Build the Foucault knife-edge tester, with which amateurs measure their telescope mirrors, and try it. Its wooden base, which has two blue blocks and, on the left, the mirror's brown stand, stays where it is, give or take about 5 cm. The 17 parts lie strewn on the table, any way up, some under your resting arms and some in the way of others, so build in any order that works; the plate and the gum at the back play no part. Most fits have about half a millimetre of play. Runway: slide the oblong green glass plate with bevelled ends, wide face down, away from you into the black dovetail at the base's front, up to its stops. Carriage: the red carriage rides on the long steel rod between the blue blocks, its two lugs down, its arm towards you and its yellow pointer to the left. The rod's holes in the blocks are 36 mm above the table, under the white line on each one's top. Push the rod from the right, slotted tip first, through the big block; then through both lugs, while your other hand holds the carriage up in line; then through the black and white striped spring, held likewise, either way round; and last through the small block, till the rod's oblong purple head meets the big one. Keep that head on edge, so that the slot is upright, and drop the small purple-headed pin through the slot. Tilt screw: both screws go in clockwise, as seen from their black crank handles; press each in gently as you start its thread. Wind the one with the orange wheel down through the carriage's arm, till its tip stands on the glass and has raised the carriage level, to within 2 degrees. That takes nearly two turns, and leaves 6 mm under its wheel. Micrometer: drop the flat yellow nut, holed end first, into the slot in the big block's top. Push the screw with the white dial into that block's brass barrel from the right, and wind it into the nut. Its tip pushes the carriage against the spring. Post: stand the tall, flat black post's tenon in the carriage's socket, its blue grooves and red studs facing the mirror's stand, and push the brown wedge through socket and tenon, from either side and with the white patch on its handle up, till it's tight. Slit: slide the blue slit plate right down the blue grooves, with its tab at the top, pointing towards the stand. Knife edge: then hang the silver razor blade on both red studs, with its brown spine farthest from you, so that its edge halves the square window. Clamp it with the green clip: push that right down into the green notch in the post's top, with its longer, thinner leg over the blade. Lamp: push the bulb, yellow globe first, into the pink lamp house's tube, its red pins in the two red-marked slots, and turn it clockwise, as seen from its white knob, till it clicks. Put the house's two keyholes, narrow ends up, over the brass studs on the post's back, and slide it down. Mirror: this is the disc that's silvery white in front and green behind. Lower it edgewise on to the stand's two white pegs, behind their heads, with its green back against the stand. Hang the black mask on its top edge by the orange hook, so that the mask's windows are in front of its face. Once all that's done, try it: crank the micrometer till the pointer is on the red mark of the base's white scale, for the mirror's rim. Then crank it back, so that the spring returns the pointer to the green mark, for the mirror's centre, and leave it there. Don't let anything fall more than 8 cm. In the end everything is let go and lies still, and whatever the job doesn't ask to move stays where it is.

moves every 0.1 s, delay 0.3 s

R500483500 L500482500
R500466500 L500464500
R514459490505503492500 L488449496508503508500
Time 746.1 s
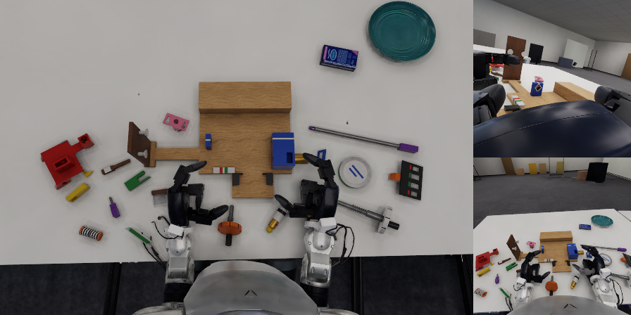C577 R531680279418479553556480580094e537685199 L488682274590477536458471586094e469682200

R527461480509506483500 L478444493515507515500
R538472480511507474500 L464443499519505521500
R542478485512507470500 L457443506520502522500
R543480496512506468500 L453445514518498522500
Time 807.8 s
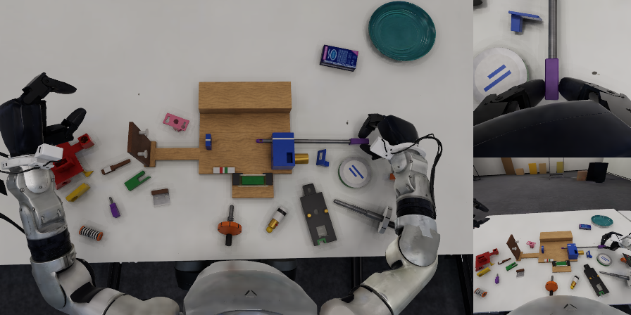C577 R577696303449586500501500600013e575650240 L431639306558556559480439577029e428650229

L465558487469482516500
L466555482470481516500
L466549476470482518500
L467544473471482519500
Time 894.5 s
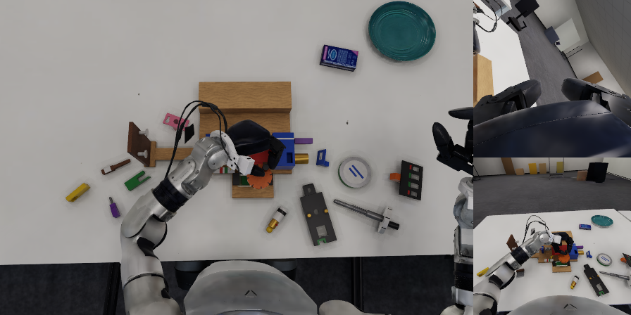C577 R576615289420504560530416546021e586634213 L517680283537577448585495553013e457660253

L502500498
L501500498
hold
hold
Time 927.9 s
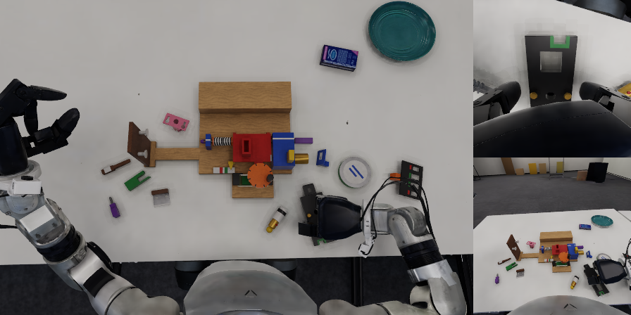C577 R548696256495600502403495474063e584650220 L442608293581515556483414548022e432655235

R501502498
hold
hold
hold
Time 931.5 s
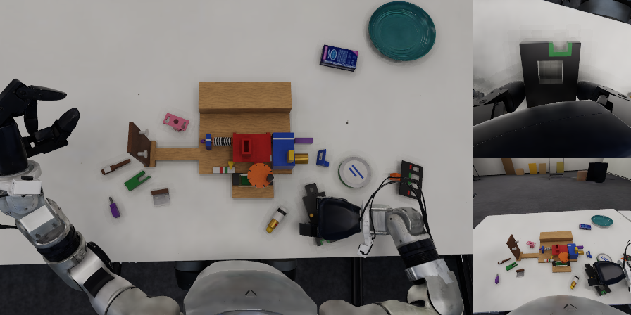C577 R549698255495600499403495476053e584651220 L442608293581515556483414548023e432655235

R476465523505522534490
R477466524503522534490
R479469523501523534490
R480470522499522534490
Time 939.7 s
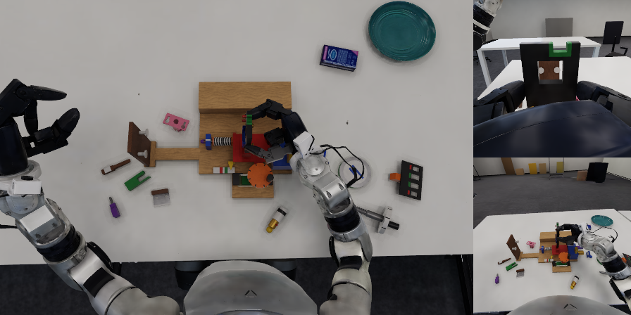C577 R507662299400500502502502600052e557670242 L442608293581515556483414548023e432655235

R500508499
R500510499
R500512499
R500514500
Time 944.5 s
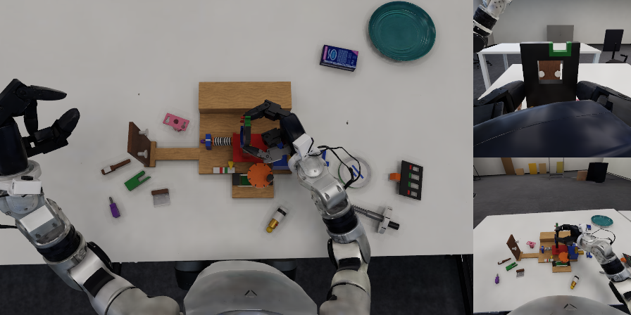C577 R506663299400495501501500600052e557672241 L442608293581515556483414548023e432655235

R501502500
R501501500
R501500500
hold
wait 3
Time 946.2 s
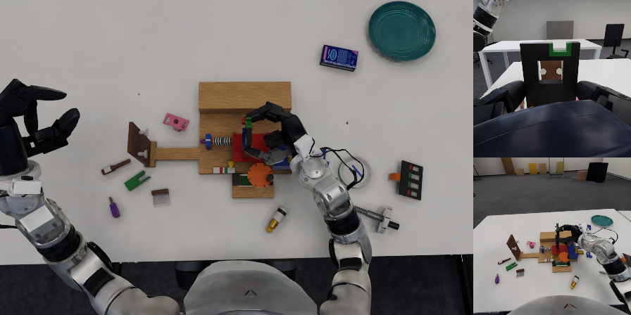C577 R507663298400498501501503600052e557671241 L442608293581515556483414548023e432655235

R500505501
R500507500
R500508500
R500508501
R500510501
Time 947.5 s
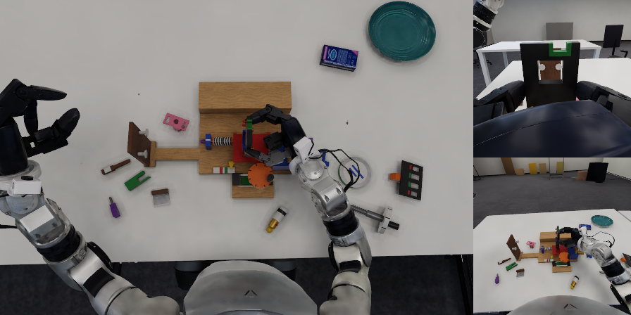C577 R507667298400497502502502600052e558673239 L442608293581515556483414548023e432655235

R499503500
R499503500
R499503500
R499502500
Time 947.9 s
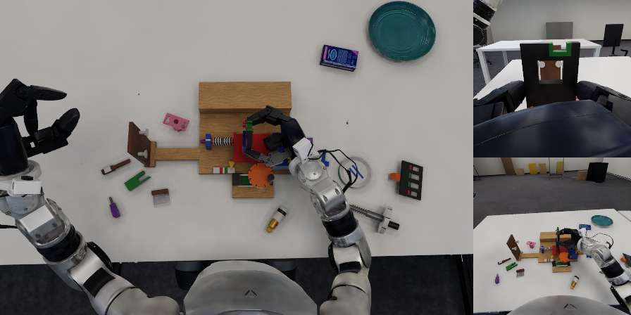C577 R507669298400497502502503600052e558673239 L442608293581515556483414548023e432655235

hold
hold
R500503499498500499490
R501506499
R501507499497500499490
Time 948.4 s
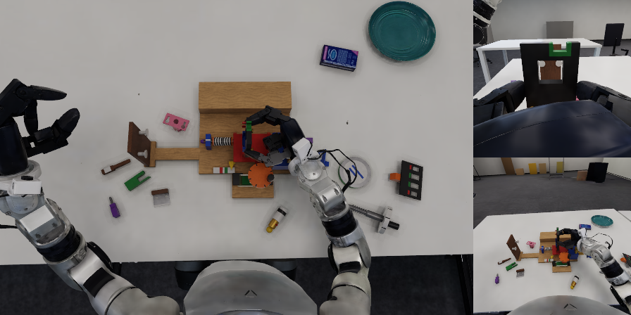C577 R507669298400497501501502600052e557673239 L442608293581515556483414548023e432655235

R501509499497501498490
R502511499496501498490
R500500500500500500490
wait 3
R500501500499500500520
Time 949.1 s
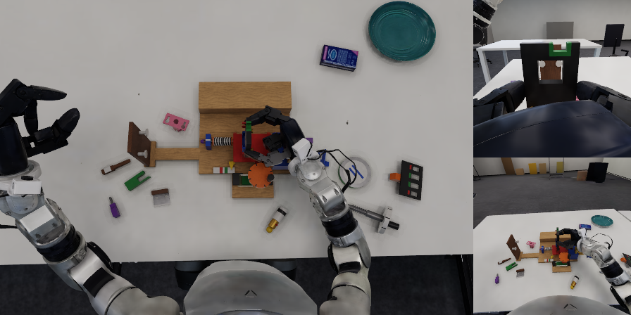C577 R507669298400497501501502600052e557673239 L442608293581515556483414548023e432655235

R500501500499500500520
R501501500500500500512
R500500500500500500509
R500499500501500500507
R500499500500500500506
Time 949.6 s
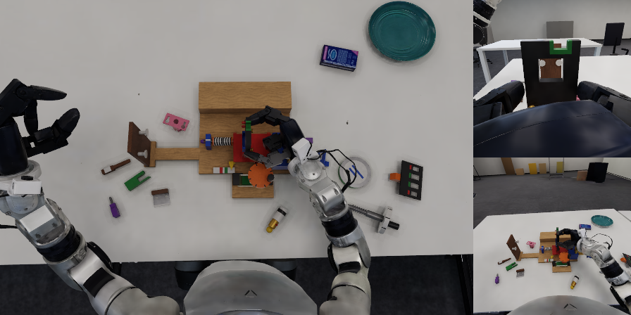C577 R507669298400497501501503600057e557673239 L442608293581515556483414548023e432655235

R500499500500500500506
R500500500500500500505
R500499500500500500505
R500499500500500500505
R500500500500500500505
R500499500500500500505
R500499500501500500505
R511496500 L494520510492496501500
R522492500 L487541519483492502500
R536482506506504501500 L482559524476489502500
R542474511510508503500 L480565522474488502500
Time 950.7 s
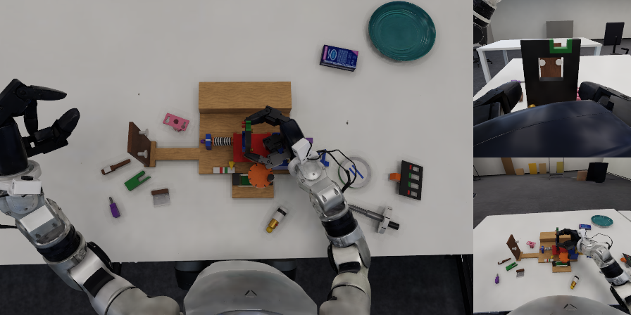C577 R507670298400498501501503600061e558673238 L442609294581516556483414548023e432656234

R551464515517512502500 L480568516474488503500
R557458516521514501500 L479569511474488503500
R561455512523516499500 L479570505474489504500
R563454509524517497500 L480570501474489504500
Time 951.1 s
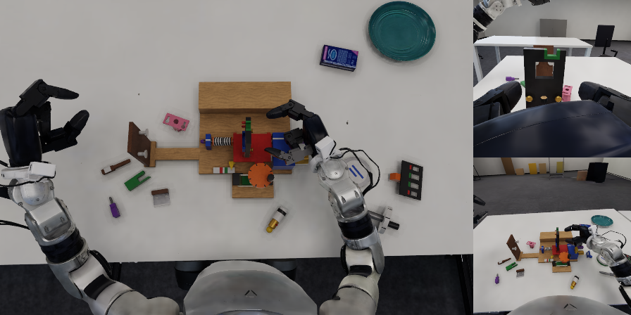C577 R520664300400499508508495600061e564671237 L437629301574534558479430568023e432658231

R563453501525517495500 L480569494474489505500
R562451496526517493500 L481568489474489505500
R561451488526517491500 L481567483474490506500
R559450483526517489500 L481566479475490506500
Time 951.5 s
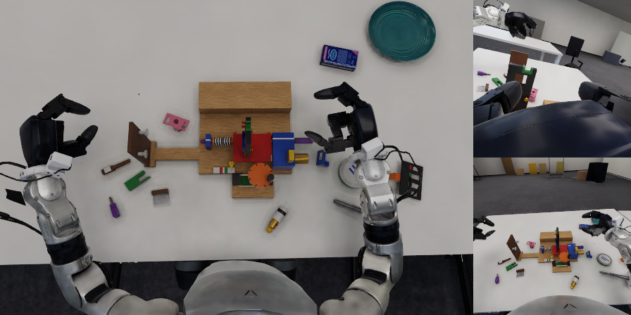C577 R540648304403497524524468592061e570667234 L431655302565556552472454585023e432660226

R556450476525517486500 L482560475476491506500
R554449472525518484500 L483554474478492506500
R546456470521517485500 L487544476482494506500
R538462470519515486500 L488536479485495505500
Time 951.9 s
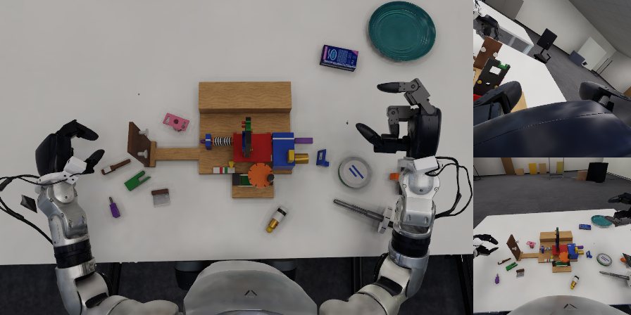C577 R558633301408498539533442575061e576663229 L426676297556573538466478591023e432662223

R524476480512510491500 L494527487490496503500
R513488490506505495500 L498524493494497502500
R507498498501503499500 L499515496498498502500
R505500500 L497506498
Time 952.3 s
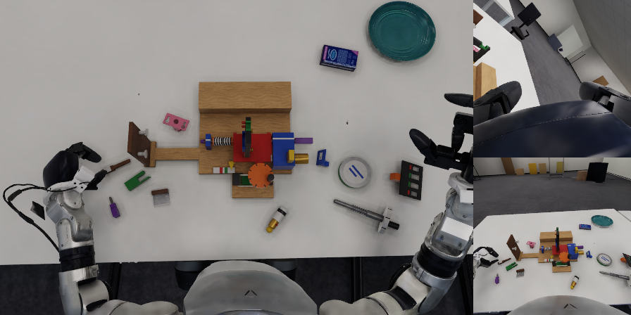C577 R573617291417502556532419550061e581658224 L421693289549584523461498592023e432663220

R505500500 L497500500
R504501500 L498500500
R504501500 L498500500
R503500500 L498499500
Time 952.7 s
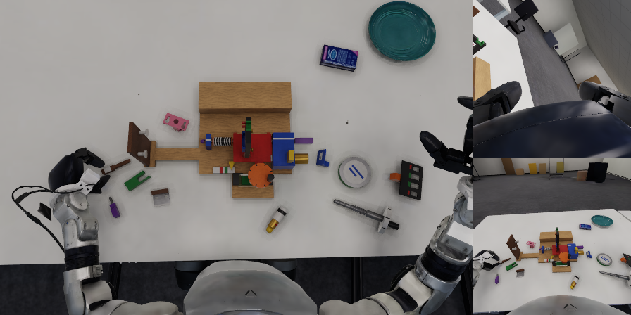C577 R576614288419502559530416544061e581658223 L421699287547586520459501591023e433664220

hold
hold
hold
hold
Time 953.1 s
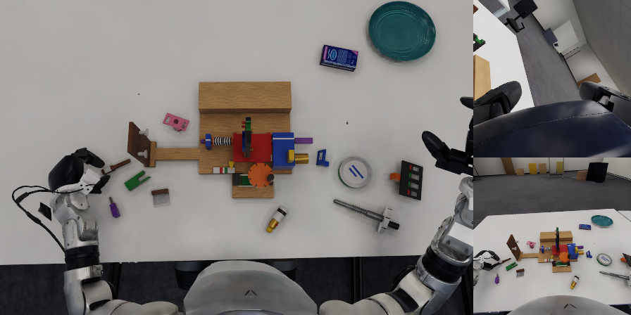C577 R576614288420502560531416544061e581658223 L421699287547586520459501591023e433664220

hold
L501503500
L502506501
L502508501
L502508501
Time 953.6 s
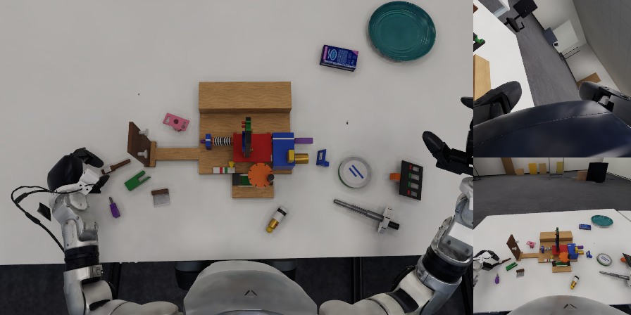C577 R577614288420502560531416544061e581658223 L421699287546586521458501591023e433665220

L503507502
L503507503
L503507503
L502507502
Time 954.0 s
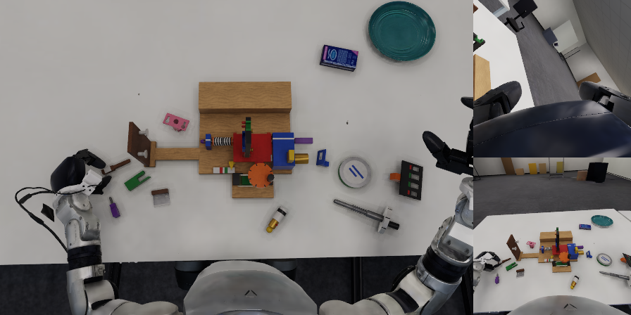C577 R577614288420502560531416544061e581658223 L421702287546586521458501591023e434666220

L502504501
L502503501
L500500500
hold
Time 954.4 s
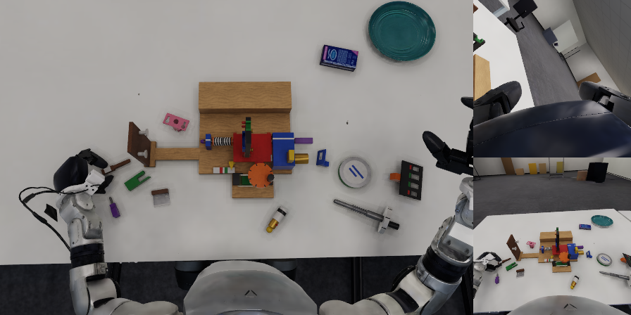C577 R577614288420502560531416544061e581658223 L422704287546586521458500591023e434666221

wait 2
L501500500500500500475
L501500500500500500475
L500500500500500500485
L501500501501500500494
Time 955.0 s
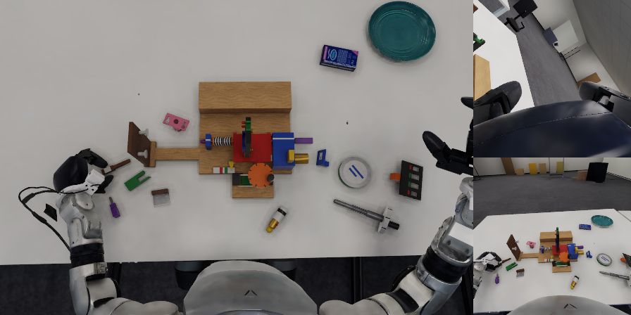C577 R577614288420502560531416544061e581658223 L422704288546586521458500591021e434666221

L501500501501500500494
L500500500501500500494
L501500500
hold
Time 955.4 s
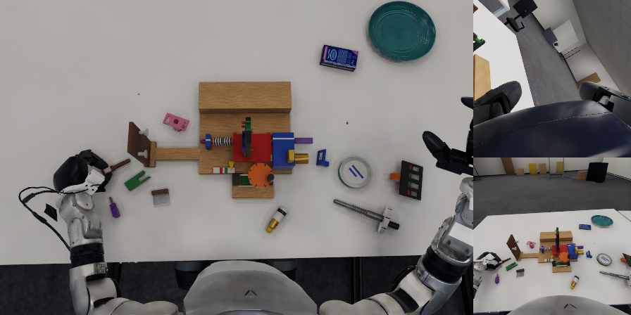C577 R577614288420502560531416544061e581658223 L421704288546586521458500591011e434666221

hold
hold
hold
L500489500
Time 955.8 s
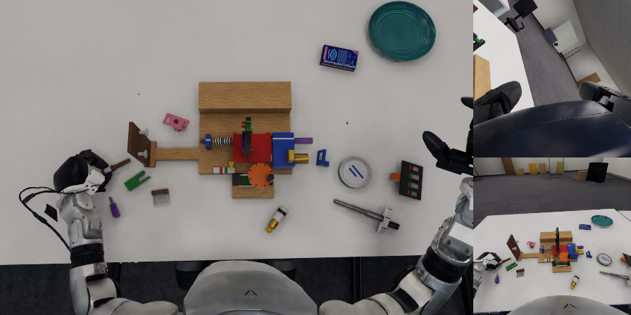C577 R577614288420502560531416544061e581658223 L421704288545586521458500591011e434666221

L500479499
L503464494499504499494
L505454490499507498494
L514444485498511497494
L522438483497514496494
L532437483498516497494
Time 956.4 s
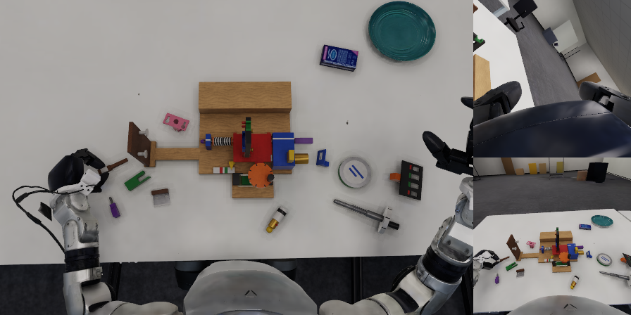C577 R577614288420502560531416544061e581658223 L422696286546587519460501592011e432663218

L539439485499516497494
L547446489502516499494
L552452492504516500494
L559465499508516498494
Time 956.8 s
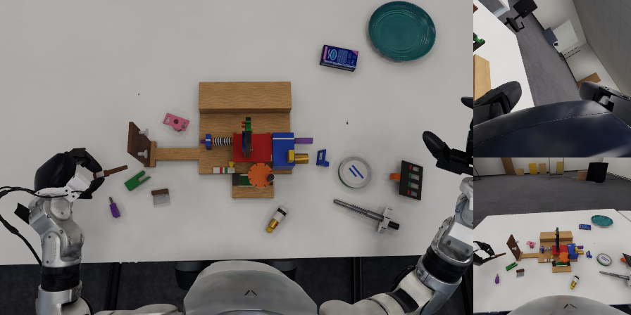C577 R577614288420502560531416544061e581658223 L429675280551586508477505597011e426654214

L563476504510515497494
L563498512508513496494
L561515518505510496494
L554533524499505497494
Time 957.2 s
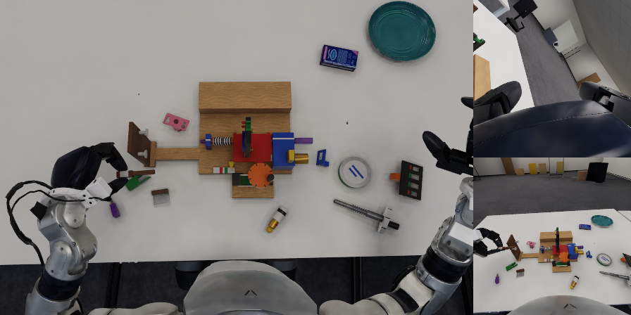C577 R577614288420502560531416544061e581658223 L449659278553585503498497600011e425649218

L547542528496501500494
L534550529494496504494
L525554530493493507494
L514548526494492508494
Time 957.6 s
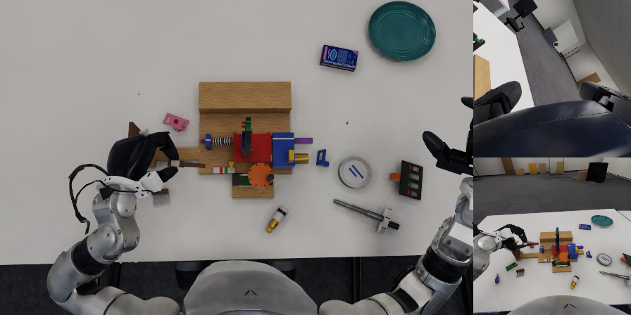C577 R577614288420502560531416544061e581658223 L473662284559580501512490599011e431654232

L508539522496493508494
L503528517498494506494
L504520515500496505494
L504513513501497504494
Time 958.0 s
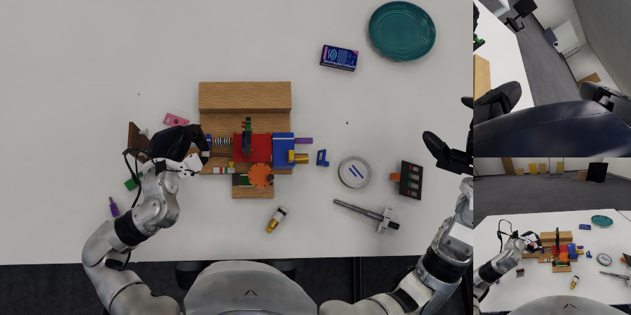C577 R577614288420502560531416544061e581658223 L483678291557582496509499600011e440660242

L505510512501497504494
L503504509501498503494
L501500506502499502494
L499498504502499502494
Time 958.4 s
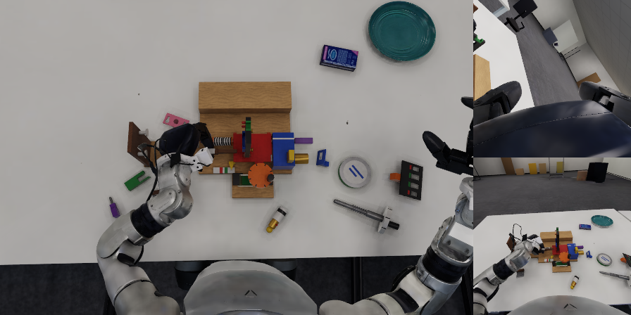C577 R577614288420502560531416544061e581658223 L486688295552585495503504600011e446663244

L499497504
L500497504
L500496504
L499497503
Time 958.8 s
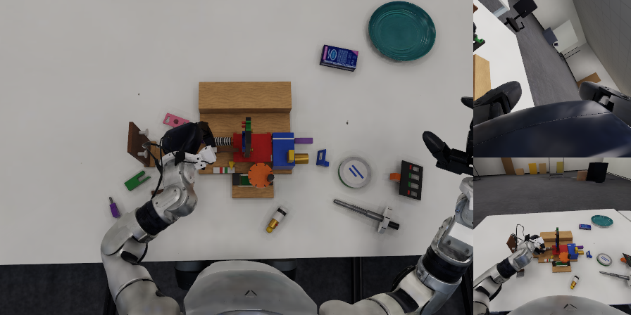C577 R577614288420502560531416544061e581658223 L487689296551586495502504600011e447663245

L500499502
hold
hold
hold
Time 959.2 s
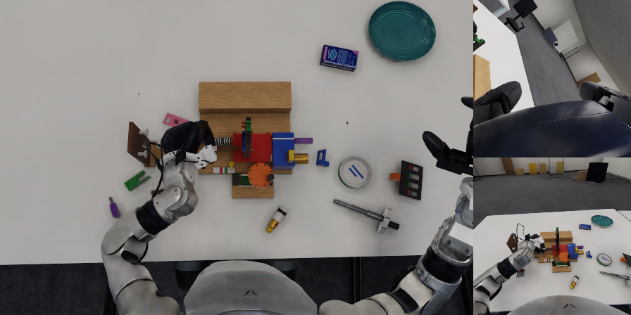C577 R577614288420502560531416544061e581658223 L487689297550586497502503600011e447663245

hold
L502500500
L504500500
L505501501
L505501501
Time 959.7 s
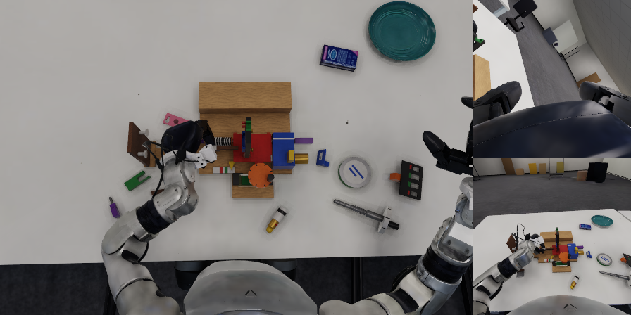C577 R577614288420502560531416544061e581658223 L487689297550586497502502600011e448663246

L503501501
hold
hold
hold
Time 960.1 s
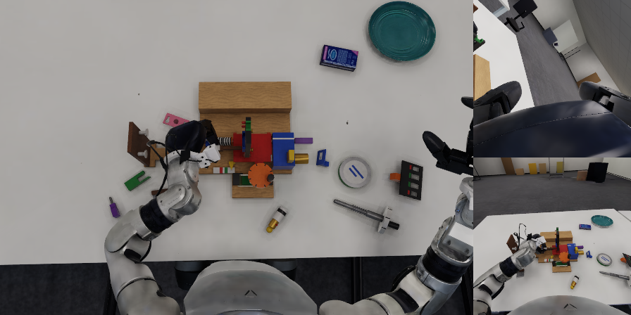C577 R577614288420502560531416544061e581658223 L489689297550586497502503600011e449663246

hold
L501500500
L502499500
L503500500
L504500500
L504500500
L504500500
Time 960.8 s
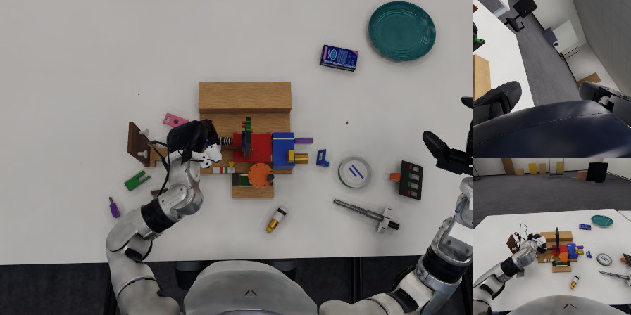C577 R577614288420502560531416544061e581658223 L489689298550586497502502600011e450663247

L504500500
L504500500501500499494
L504500500
L504500500
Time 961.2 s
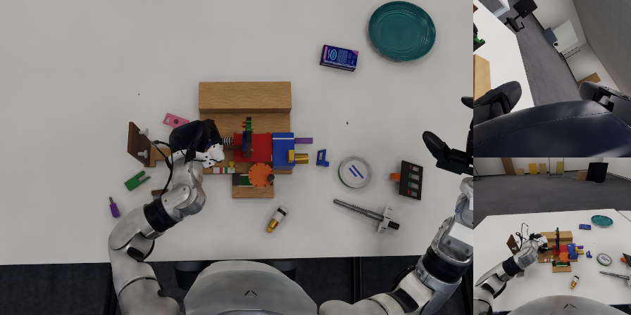C577 R577614288420502560531416544062e581658223 L490689298550586497502502600011e451663247

L504500499
L503500499
L505500499
L507500500
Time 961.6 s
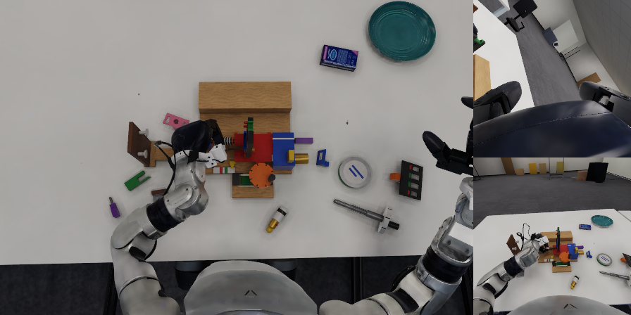C577 R577614288420502560531416544062e581658223 L492689298551586498502502600011e452664247

L508500500
L507500500
L507500500
L507500500
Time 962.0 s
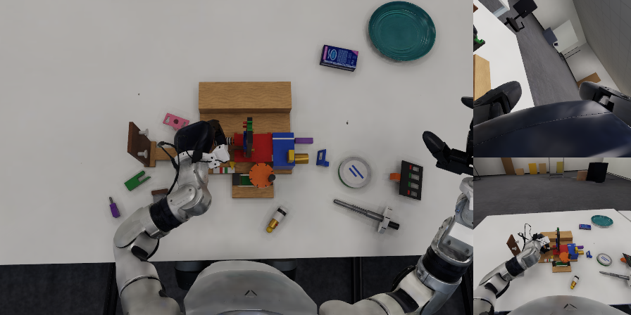C577 R577614288420502560531416544062e581658223 L493689297551586498501502600011e453664248

L508500500
L508500500
L505500500
L502500500
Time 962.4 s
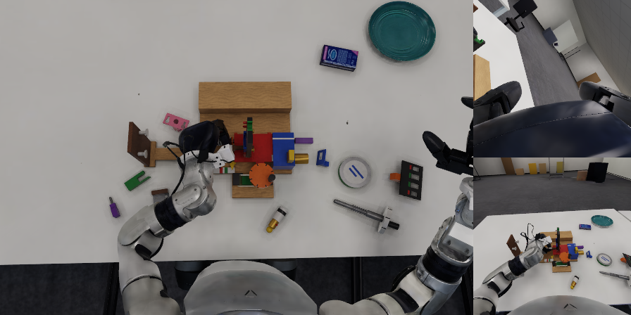C577 R577614288420502560531416544062e581658223 L496689298551586498501502600011e455664249

hold
hold
hold
L505499499500502500494
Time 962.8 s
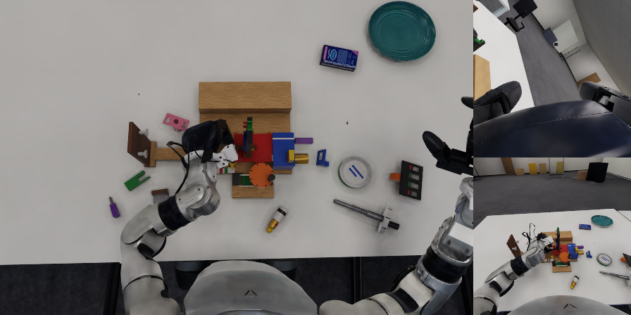C577 R577614288420502560531416544062e581658223 L497689298551586498501502600011e456664249

L508498498
L511498497500503498494
L512498497500504497494
L515497496500505497494
L517496496500506496494
L519496495500507496494
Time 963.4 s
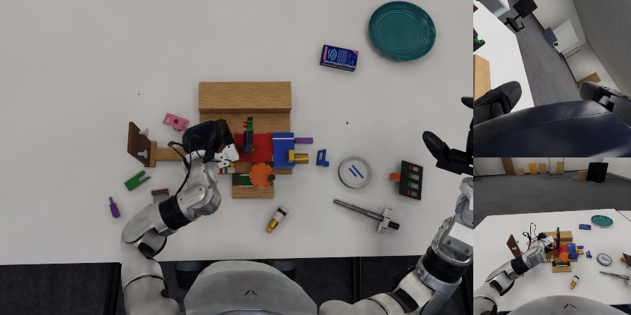C577 R577614288420502560531416544062e581658223 L497689298550587498501502600011e456664249

L522495494500508495494
L524494493500509495494
L526493493500510495494
L527494493500510495494
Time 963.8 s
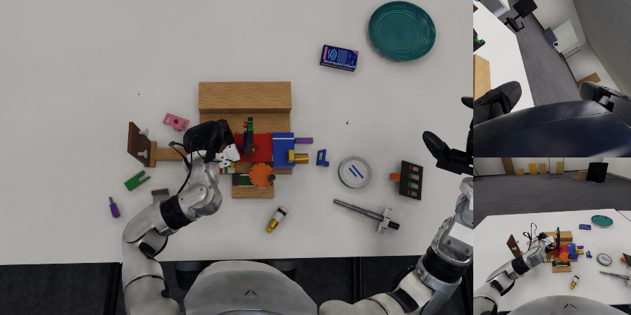C577 R577614288420502560531416544062e581658223 L498689298550587498500502600011e457664250

L529493492500511494494
L531492491500512493494
L532492491500513493494
L532492491500512493494
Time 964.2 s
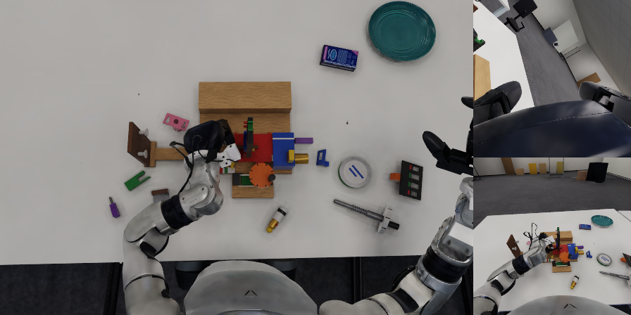C577 R577614288420502560531416544062e581658223 L498689298550587498500502600011e457664250

L531492491501512493494
L530492491501512493494
L530492491501513493494
L531492491501513493494
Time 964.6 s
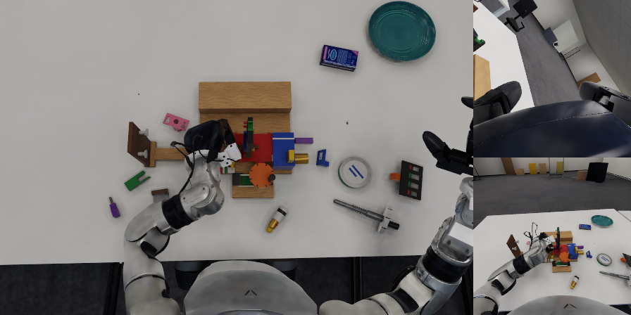C577 R577614288420502560531416544062e581658223 L498689298550587499499502600011e458664250

L531492491501513493494
L530492491501513493494
L530492491500513493494
L525493493501511494494
L520494494501508496494
L521494494501509495494
L518495495500507496494
L515496496500506497494
L512497496500505497494
L513497496500506497494
L511498497500505497494
L508498498500504498494
L505499498500503499494
L504499499500502499494
L504499499500502499520
L505499498500502499520
L505499498500502499513
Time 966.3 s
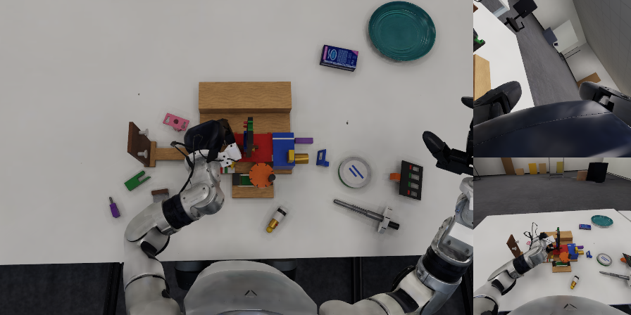C577 R577614288420502560531416544062e581658223 L498689298550587498499502600011e458664250

L502500499499501499509
L501500499499501499507
L501500499500500500506
L500500500500500500505
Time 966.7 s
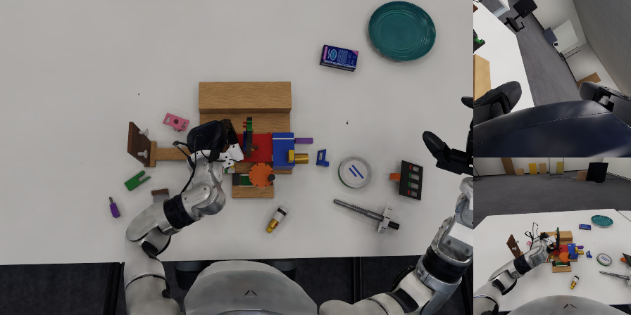C577 R577614288420502560531416544062e581658223 L500688297551586498501502600017e458664250

L500500500500500500505
L501500500500500500505
L500500500500500500505
hold
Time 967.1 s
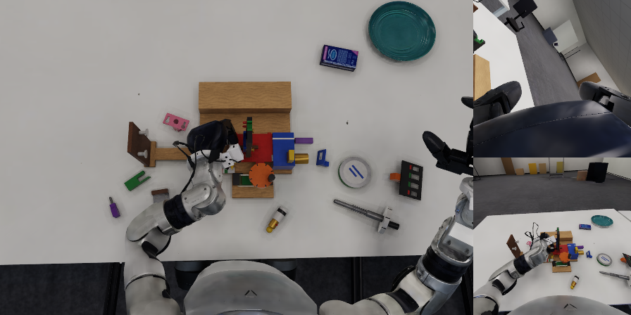C577 R577614288420502560531416544062e581658223 L500688297551586497502503600019e458664250

hold
R507511512501510493460 L496490500
R514522525502520486460 L491479500
R513533533503525477460 L486466508503500492500
R508537533504524472475 L484459516505500484500
